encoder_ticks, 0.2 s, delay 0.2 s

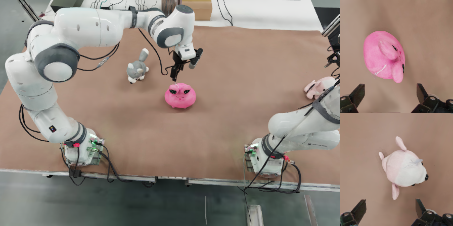R joints -15 6 -27 -122 3 128 25, 424 -890 228, 0 -1 -100, -92 -40 1, 83. L joints -45 19 -15 -96 -1 112 53, 320 -6 271, -14 5 -99, -92 36 15, 83. Camera -265 7 1064, 41 2 -91, 6 -100 1
1878,2119,1741,654,2083,3509,2329,83,1537,2261,1877,950,2036,3317,2649,83

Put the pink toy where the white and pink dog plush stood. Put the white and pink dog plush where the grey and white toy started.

1884,2106,1737,642,2054,3502,2342,83,1547,2262,1866,941,2054,3327,2632,83
